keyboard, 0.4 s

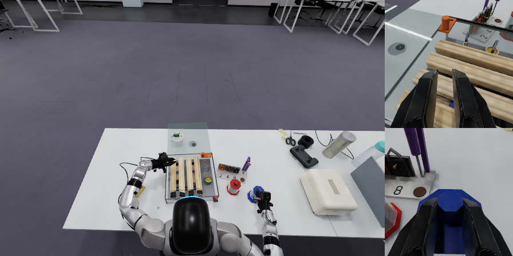R 382 923 343, 12 35 93, 99 1 -13, 18. L -89 866 489, 83 38 40, 44 -1 -90, 13. Camera 1027, 1 76 65, 100 -2 0

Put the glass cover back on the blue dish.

R> a1 f7 s1 x18 L> x1
